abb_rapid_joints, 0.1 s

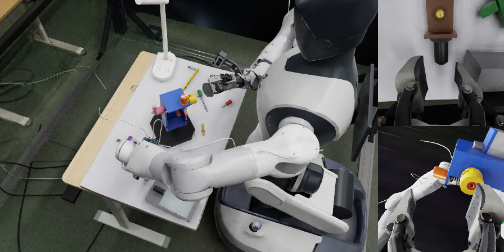R joints -59 -22 7 -139 23 -12 -38, 331 -37 270, 74 65 19, 29 -4 -96, 69. L joints -8 -50 48 -76 36 -46 -14, 458 299 45, 0 -16 -99, -100 2 0, 36. Camera 110 743 1244, 19 -51 -84, -94 -35 0
T_ROB_R: MoveAbsJ [-58.7,-21.7,7.0,-138.8,22.5,-12.2,-38.0], vmax, fine, tool0;
T_ROB_R: g_MoveTo 69.3;
T_ROB_L: MoveAbsJ [-7.9,-50.0,48.1,-76.4,35.9,-45.6,-14.0], vmax, fine, tool0;
T_ROB_L: g_MoveTo 36.2;

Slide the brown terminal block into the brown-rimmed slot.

T_ROB_R: g_MoveTo 70.3;
T_ROB_L: MoveAbsJ [-5.5,-51.3,48.0,-74.8,36.7,-44.3,-13.1], vmax, fine, tool0;
T_ROB_L: g_MoveTo 35.1;
